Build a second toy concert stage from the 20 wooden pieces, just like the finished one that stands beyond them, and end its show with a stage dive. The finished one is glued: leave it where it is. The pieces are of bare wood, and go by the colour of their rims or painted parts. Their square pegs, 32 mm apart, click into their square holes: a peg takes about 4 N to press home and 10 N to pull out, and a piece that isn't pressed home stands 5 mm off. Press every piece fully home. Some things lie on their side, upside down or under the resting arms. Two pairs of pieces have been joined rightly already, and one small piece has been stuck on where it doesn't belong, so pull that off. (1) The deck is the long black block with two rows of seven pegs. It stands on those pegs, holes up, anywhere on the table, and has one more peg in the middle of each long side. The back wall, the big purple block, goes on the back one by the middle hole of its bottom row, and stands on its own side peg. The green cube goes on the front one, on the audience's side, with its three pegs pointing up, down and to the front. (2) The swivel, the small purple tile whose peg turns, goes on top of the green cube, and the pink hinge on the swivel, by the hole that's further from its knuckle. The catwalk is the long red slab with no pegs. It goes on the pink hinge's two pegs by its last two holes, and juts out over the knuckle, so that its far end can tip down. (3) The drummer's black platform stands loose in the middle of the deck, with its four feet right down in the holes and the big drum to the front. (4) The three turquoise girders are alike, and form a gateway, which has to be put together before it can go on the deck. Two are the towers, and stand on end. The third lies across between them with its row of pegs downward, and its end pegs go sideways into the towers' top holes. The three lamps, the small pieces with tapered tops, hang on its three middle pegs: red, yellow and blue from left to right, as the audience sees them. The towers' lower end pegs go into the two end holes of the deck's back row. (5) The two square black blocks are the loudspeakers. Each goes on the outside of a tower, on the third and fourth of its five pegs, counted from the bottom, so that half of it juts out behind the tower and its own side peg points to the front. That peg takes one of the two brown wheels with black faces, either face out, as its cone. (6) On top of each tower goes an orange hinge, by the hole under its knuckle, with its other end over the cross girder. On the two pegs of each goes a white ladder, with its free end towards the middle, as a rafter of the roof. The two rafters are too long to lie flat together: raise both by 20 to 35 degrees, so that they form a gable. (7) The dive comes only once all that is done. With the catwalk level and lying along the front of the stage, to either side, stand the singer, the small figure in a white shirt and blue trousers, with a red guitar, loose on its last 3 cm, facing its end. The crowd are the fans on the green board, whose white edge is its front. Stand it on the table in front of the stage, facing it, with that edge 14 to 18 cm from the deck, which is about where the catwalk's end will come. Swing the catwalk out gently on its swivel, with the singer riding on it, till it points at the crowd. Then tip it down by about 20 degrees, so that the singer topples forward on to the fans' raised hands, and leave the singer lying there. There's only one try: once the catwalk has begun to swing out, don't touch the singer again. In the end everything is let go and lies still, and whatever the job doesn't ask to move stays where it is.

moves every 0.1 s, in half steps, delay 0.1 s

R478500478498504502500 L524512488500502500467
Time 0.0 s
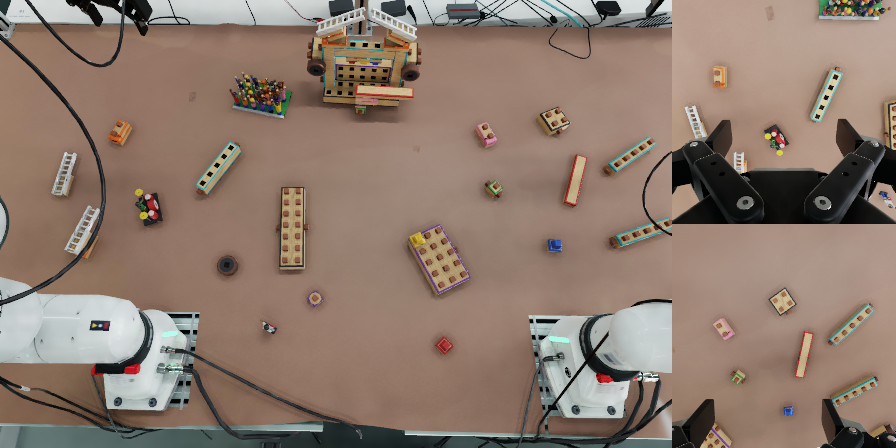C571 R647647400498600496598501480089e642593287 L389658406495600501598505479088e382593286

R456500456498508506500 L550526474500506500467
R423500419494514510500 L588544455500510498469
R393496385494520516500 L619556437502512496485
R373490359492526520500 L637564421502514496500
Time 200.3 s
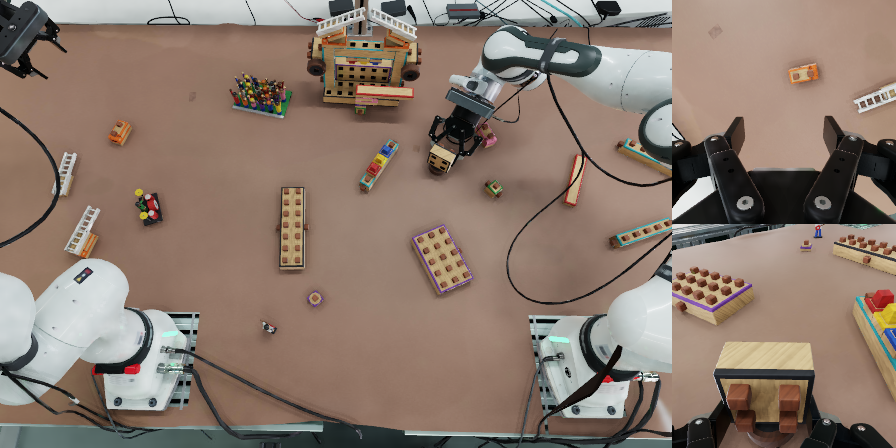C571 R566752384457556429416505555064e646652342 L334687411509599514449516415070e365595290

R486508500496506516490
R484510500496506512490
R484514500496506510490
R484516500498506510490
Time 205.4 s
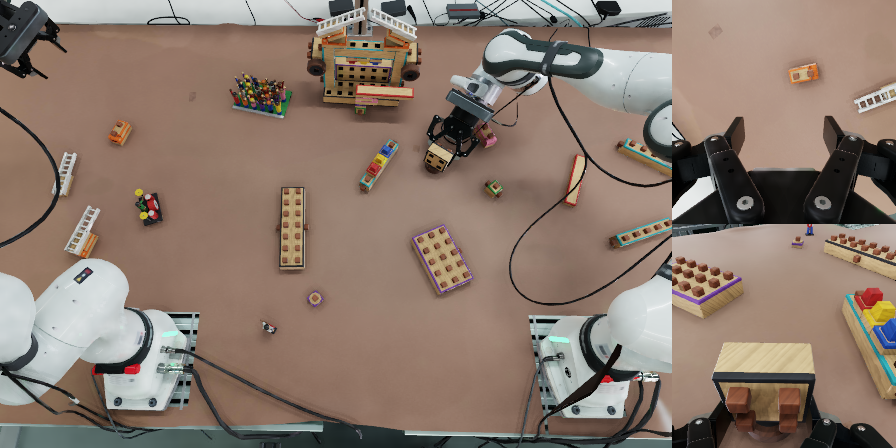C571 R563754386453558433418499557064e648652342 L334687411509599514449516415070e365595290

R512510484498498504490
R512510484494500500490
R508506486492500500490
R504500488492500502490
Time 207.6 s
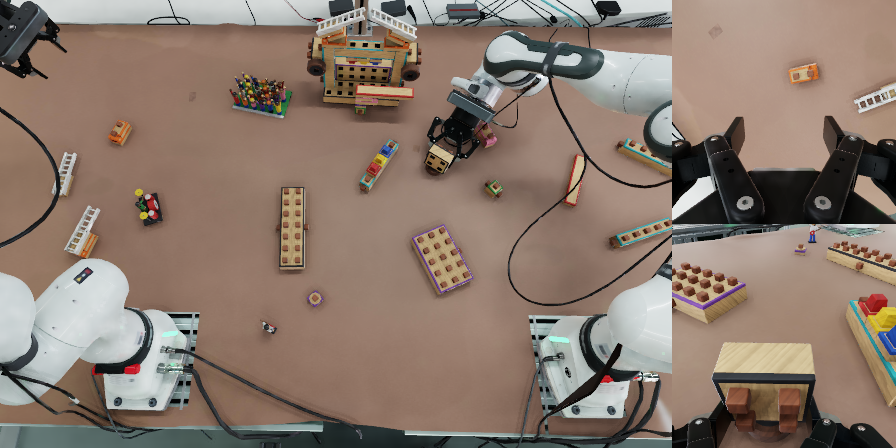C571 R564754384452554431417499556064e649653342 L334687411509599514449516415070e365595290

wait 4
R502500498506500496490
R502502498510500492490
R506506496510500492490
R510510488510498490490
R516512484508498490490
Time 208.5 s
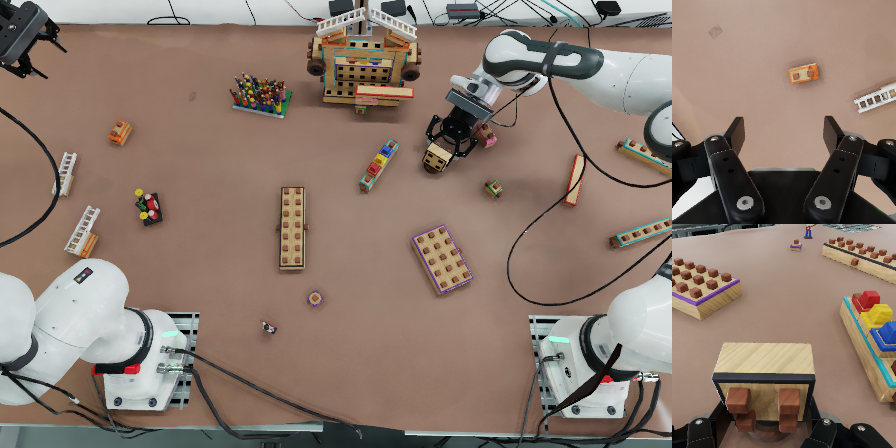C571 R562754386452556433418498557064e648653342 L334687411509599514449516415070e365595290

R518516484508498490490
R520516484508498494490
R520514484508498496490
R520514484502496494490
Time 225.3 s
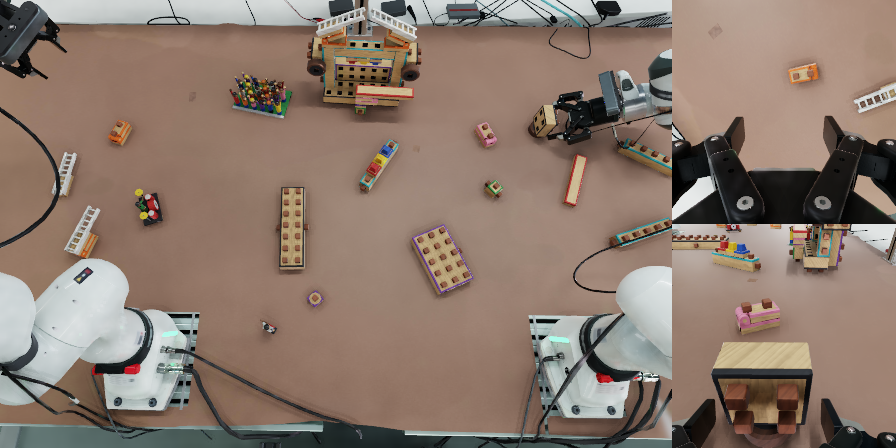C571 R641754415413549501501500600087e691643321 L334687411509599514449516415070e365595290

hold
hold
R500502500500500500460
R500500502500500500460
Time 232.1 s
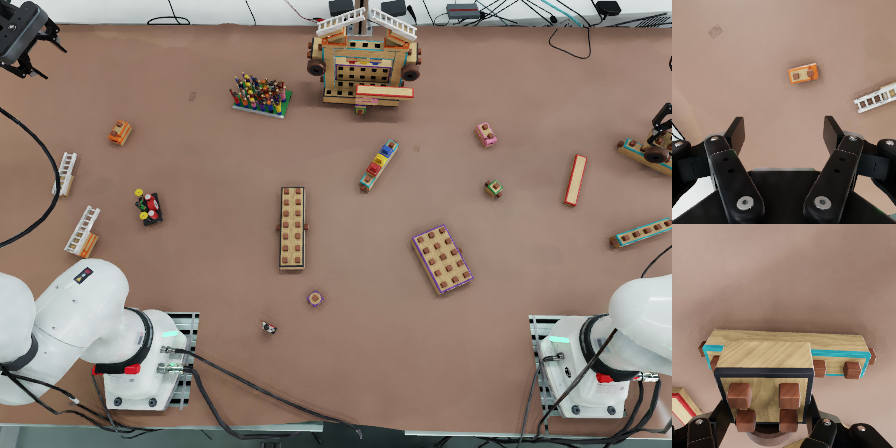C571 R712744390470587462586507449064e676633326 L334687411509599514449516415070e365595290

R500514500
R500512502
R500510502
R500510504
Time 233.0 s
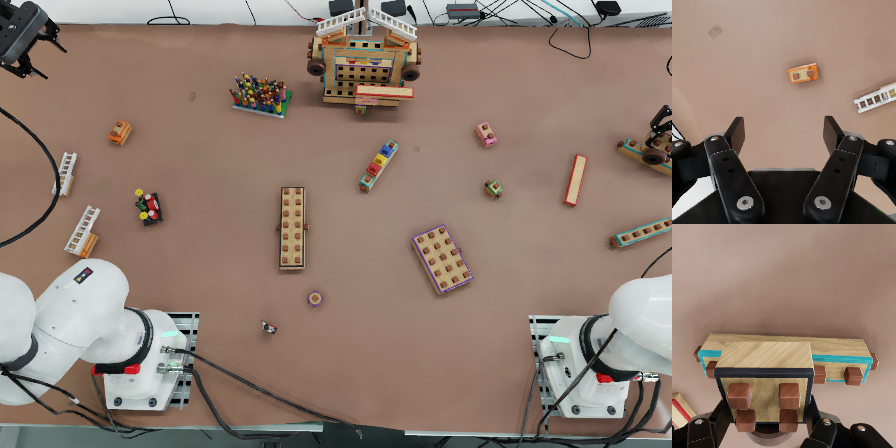C571 R712746389471588462585506448064e676632326 L334687411509599514449516415070e365595290

hold
hold
hold
hold
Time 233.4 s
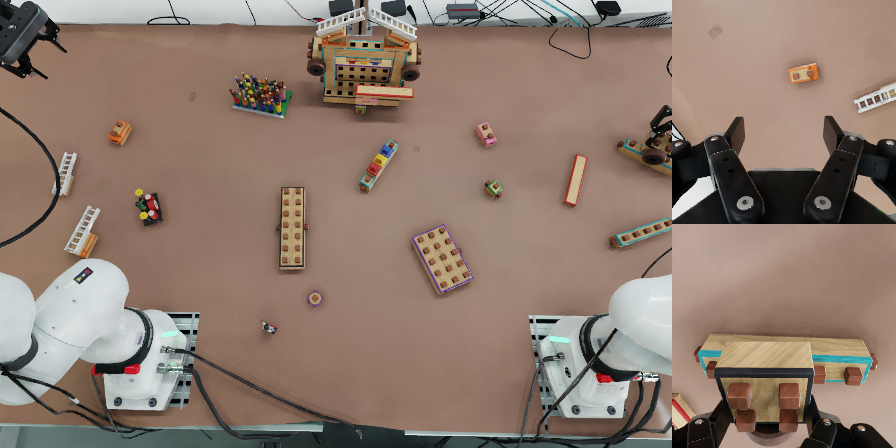C571 R712746389471588463585506448064e676632326 L334687411509599514449516415070e365595290

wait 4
R498504502
R498504502
R496504506
R496506508
R496506510
R496506512
R496506514
R496506516
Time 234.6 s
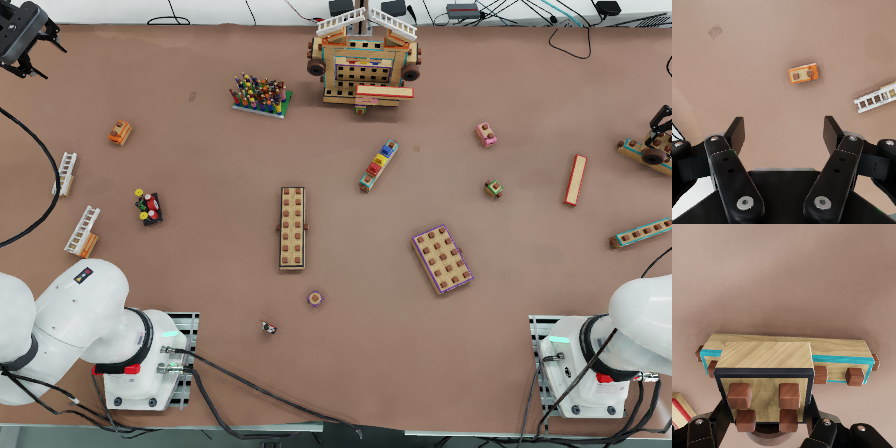C571 R711746390471588463586507449064e675632326 L334687411509599514449516415070e365595290

R498506518
R498506520
R500506522
R500508522
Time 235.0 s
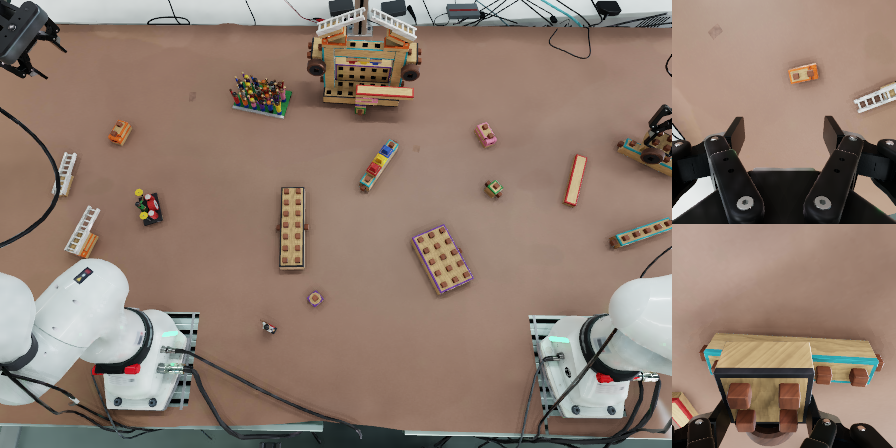C571 R711746390471588463586507449064e675632326 L334687411509599514449516415070e365595290

R502508522
R502508522
R502508522
R502508522
R502508522
R502508522
R502508520
R502508520
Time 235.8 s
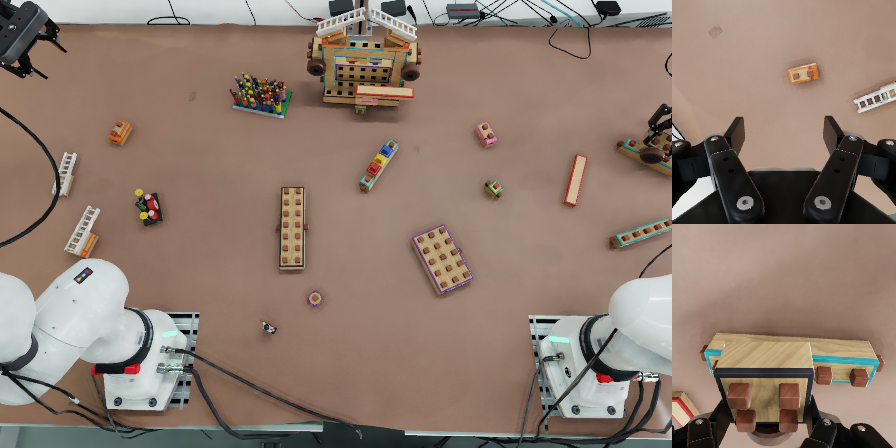C571 R711746391470588462586507449064e676633326 L334687411509599514449516415070e365595290

R502508518
R502508516
R500508514
R500508514
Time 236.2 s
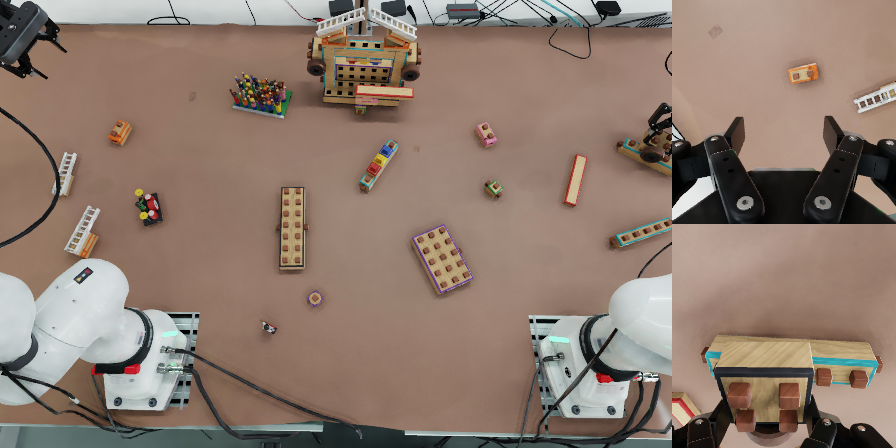C571 R711746391470587461586507449064e676634327 L334687411509599514449516415070e365595290

R500508514
R500508514
R500508512
R500508512
R500508512
R500508512
R500508512
R500508512
R500508512
R500508512
R500508510
R498508510
R498504512
R498502512
R498502514
R498504516
R496504518
R496506516
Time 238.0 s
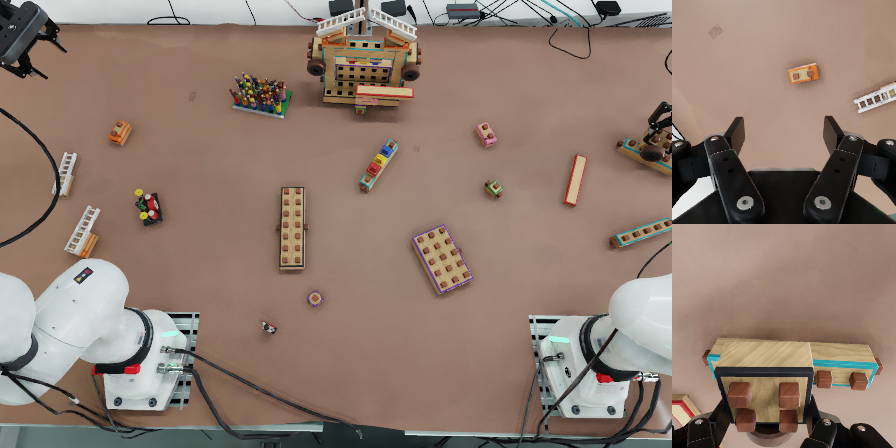C571 R711746392470588462586507449064e676635327 L334687411509599514449516415070e365595290

R498508512
R500508508
R502508504
R502508504
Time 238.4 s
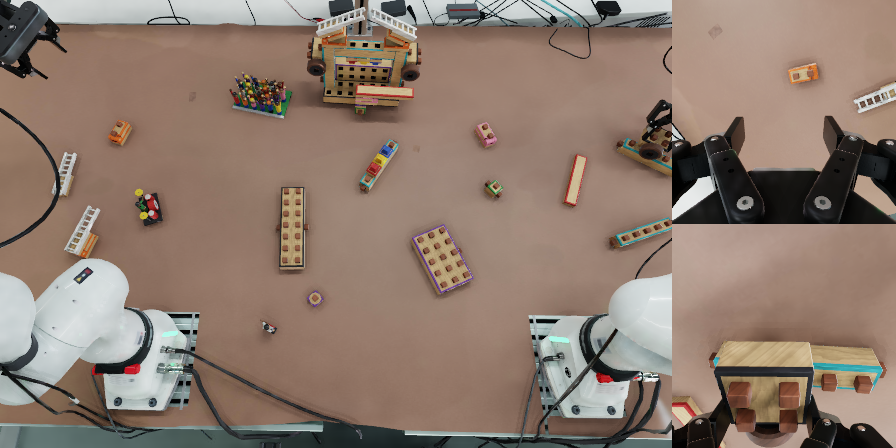C571 R710746394471588462586507449064e676635328 L334687411509599514449516415070e365595290

R502508504
R502508504
R502508504
R502508504
R502508504
R502508504
R502508504
R502508504
R502508504
R502508504
R502508504
R500508502500502498490
R500506500496502496490
R500500500500502498490
R500494498504502500490
R502488496
R502484496
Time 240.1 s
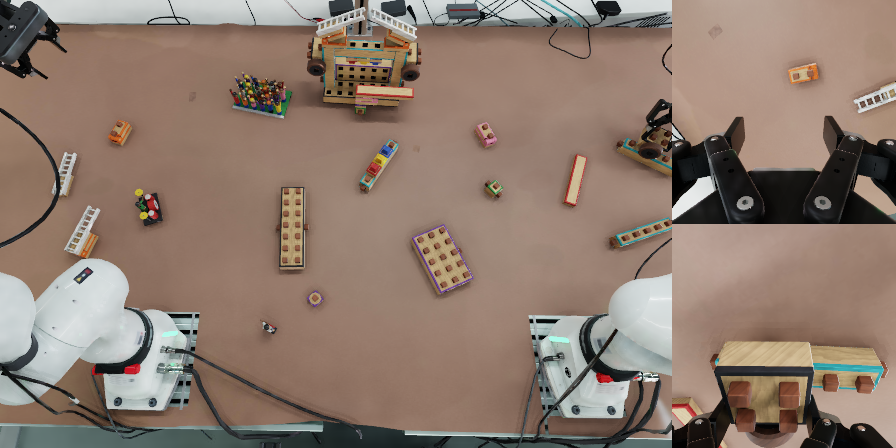C571 R710746394471588462586506449064e676636328 L334687411509599514449516415070e365595290

R502484496
R502484496
R502484496
R502484496
R502484496
R502484494
R502484490
R502484488
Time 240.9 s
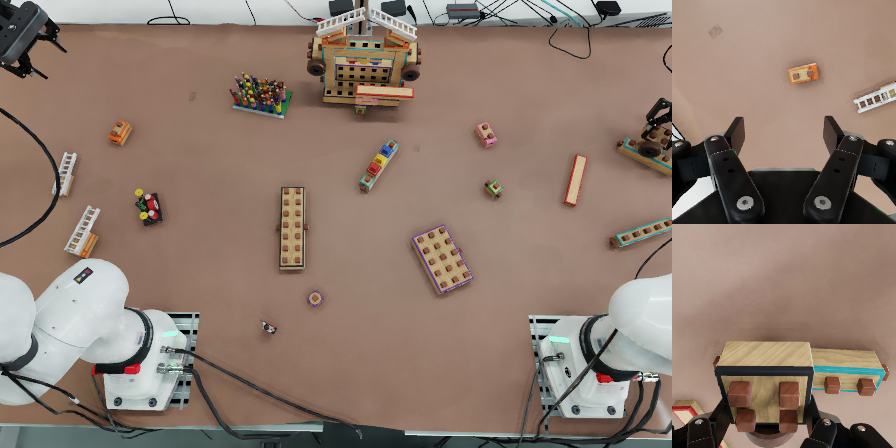C571 R710746395470589464585507448064e676635327 L334687411509599514449516415070e365595290

R500484488
R500486490
R500490494
R500496498
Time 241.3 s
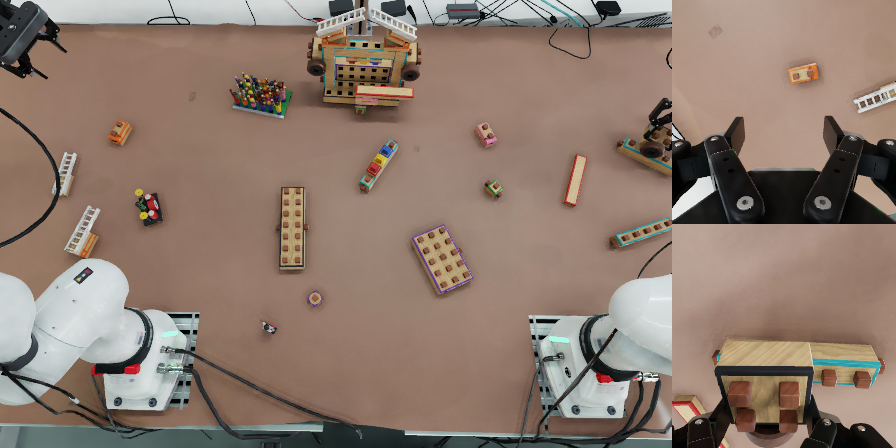C571 R710744394470589464585508448064e675633327 L334687411509599514449516415070e365595290

hold
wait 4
R502504496
R502506490500500500490
R504508486502500498490
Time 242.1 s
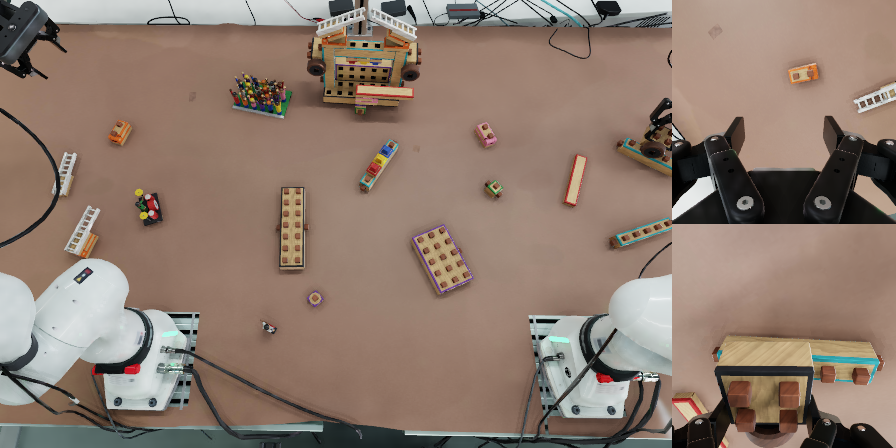C571 R710744393470588464585508448064e675632326 L334687411509599514449516415070e365595290

R504510484
R506508482506500498490
R504504482506502496490
R502502486506502498490
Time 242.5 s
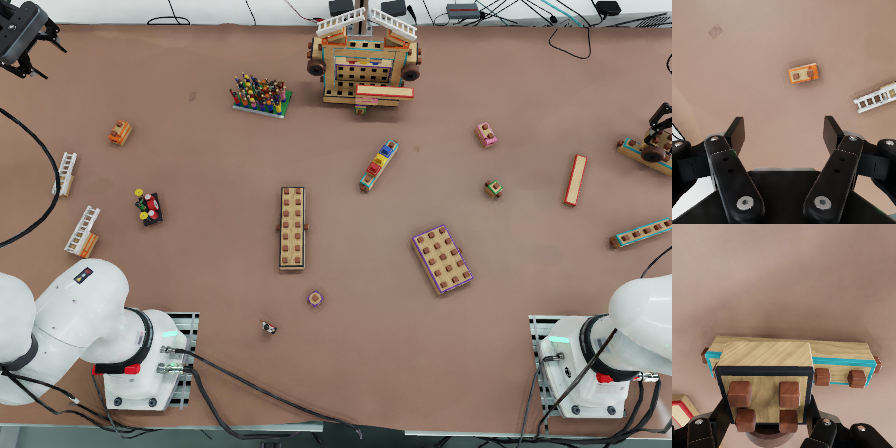C571 R711746391471589464585508448064e675632326 L334687411509599514449516415070e365595290

R500502492
R498502496
R498504498
hold
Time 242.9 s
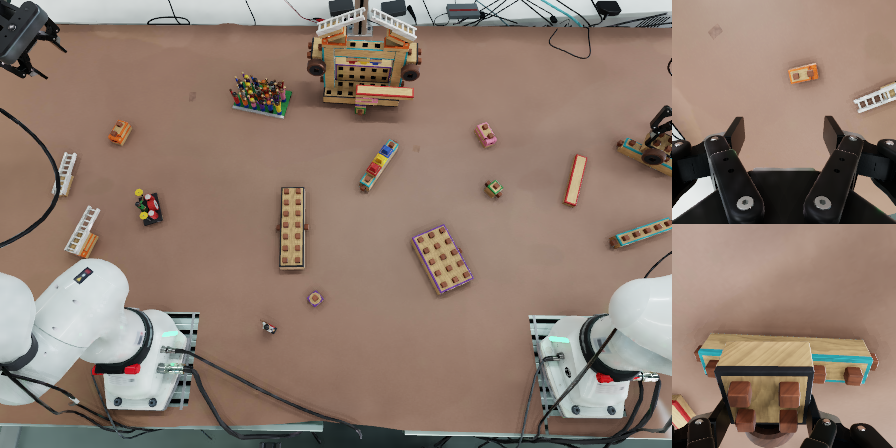C571 R711746390471589465585508448064e675630325 L334687411509599514449516415070e365595290

hold
hold
hold
hold
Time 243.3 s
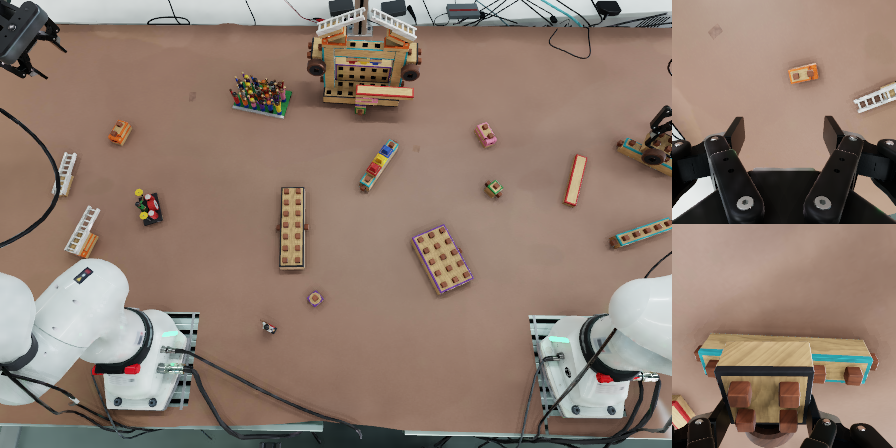C571 R711746389471589466585508448064e675629325 L334687411509599514449516415070e365595290

hold
hold
hold
hold
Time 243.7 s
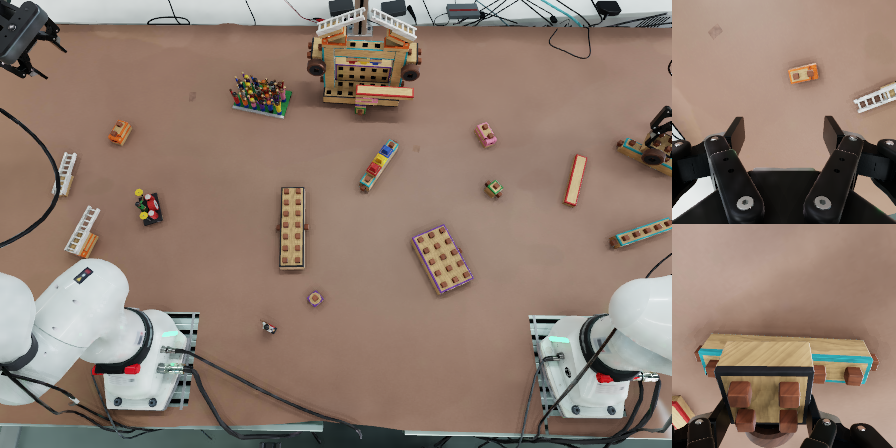C571 R711746389471590467585508448064e675629324 L334687411509599514449516415070e365595290

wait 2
R500504502
R500506502
R498506506
R498506510
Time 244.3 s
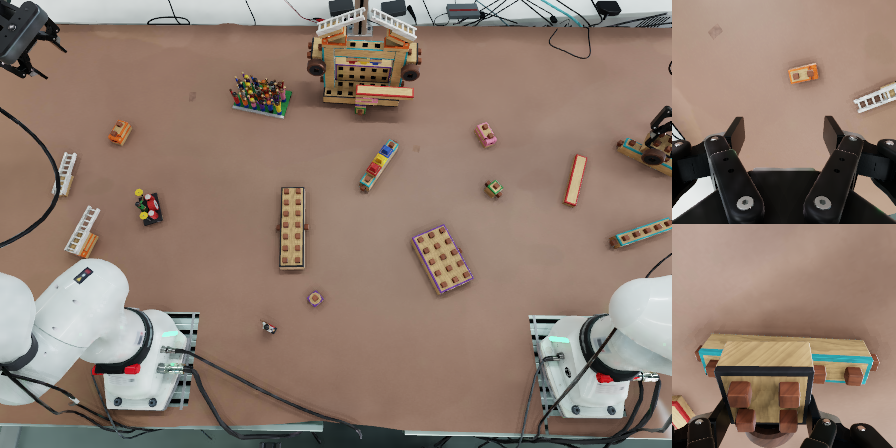C571 R711746389471590467585509448064e675629324 L334687411509599514449516415070e365595290

R498506512
R496506516
R496506520
R496506522
R494506526
R494506528
R494506532
R494508534
R498508532
R500508528
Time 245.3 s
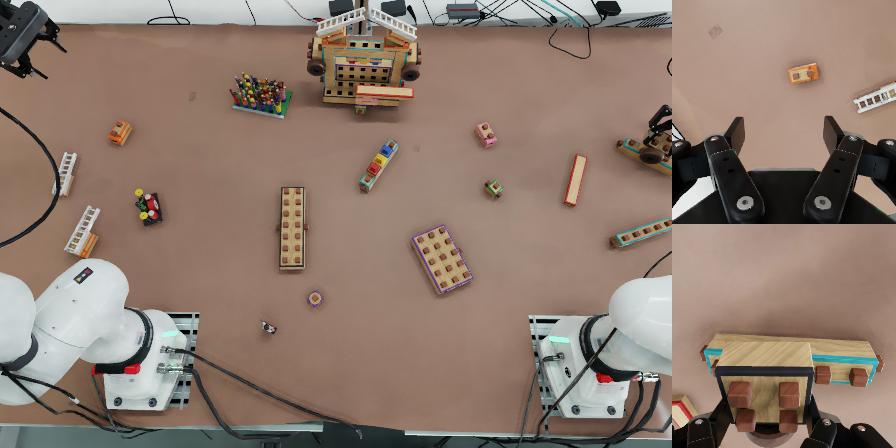C571 R710746390471590467585509448064e675629324 L334687411509599514449516415070e365595290

R502508526
R502508526
R504508524
R504508524
R504508524
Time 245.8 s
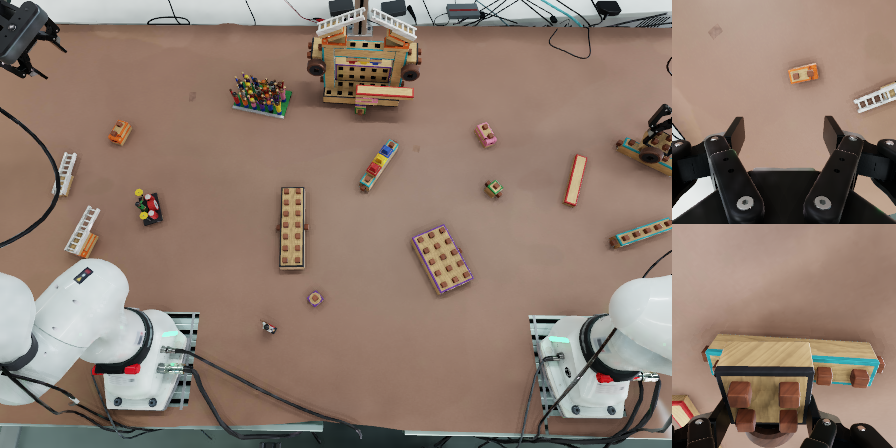C571 R710746391470590467585509449064e675629324 L334687411509599514449516415070e365595290

R504508524
R504508524
R504508524
R504508524
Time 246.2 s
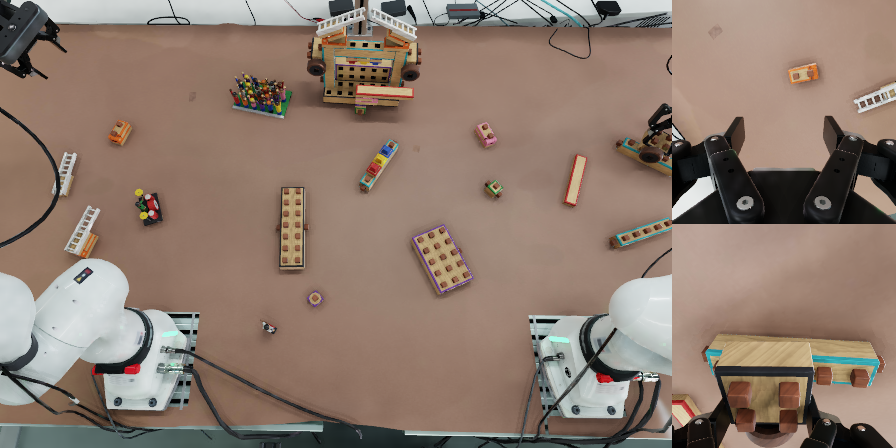C571 R710746391470589466585509448064e675630325 L334687411509599514449516415070e365595290

R504508524
R504508524
R504506524
R504504526
R502504530
R502504532
R502506532
R502506534
